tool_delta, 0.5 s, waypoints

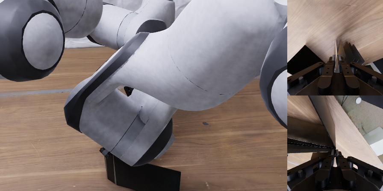R -78 679 570, -39 88 27, -61 -2 -80, 3. L -2 701 710, -12 96 -23, 88 0 -47, 7. Camera 824, 0 66 75, 100 0 0

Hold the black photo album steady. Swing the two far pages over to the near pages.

R502502498499500500497 L499517501505501520499
